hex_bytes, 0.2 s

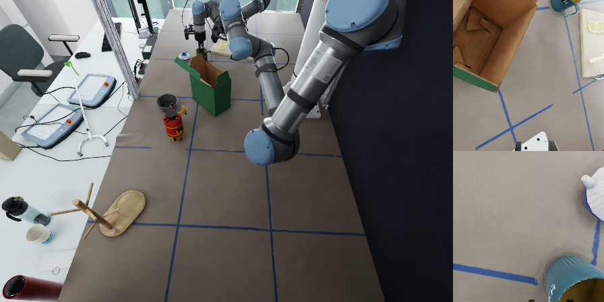R -158 918 1444, 0 100 0, -12 0 99, 35. L 69 638 1007, 17 87 47, 30 -50 81, 30. Camera 1008, 1 82 57, 100 -1 0

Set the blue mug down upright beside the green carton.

8008008008008008009A8800800800800800800A88
